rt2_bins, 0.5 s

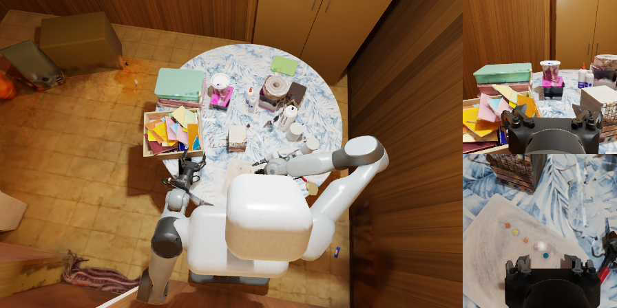R 359 -145 67, 23 10 -97, 43 -90 1, 69. L 415 211 203, 95 -16 -25, -17 -99 0, 89. Camera -13 34 1338, 34 0 -94, 4 -100 2

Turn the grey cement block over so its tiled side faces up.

0 127 128 126 130 128 129 0 128 128 128 128 128 128 0
